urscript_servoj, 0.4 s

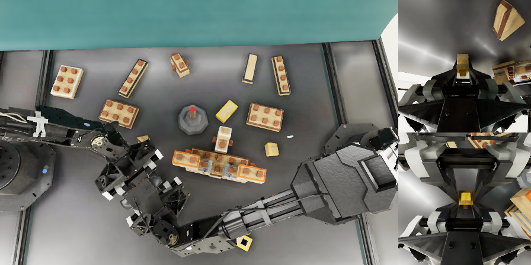R joints 20 46 -17 -51 58 98, -60 109 15, 56 42 -72, 62 -78 2, 30. L joints 5 2 42 -39 37 -94, -50 117 51, -36 -28 -89, 63 -78 -1, 30. Camera -120 -7 704, 29 -2 -96, -3 -100 1
servoj([0.3421, 0.7991, -0.2972, -0.8973, 1.0160, 1.7124]) # right
rq_move(127) # right
servoj([0.0862, 0.0420, 0.7247, -0.6867, 0.6494, -1.6430]) # left
rq_move(127) # left

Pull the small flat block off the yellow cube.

servoj([0.3426, 0.8140, -0.2878, -0.8917, 1.0088, 1.7104]) # right
rq_move(255) # right
servoj([0.0839, 0.0223, 0.7147, -0.6691, 0.6639, -1.6726]) # left
rq_move(255) # left
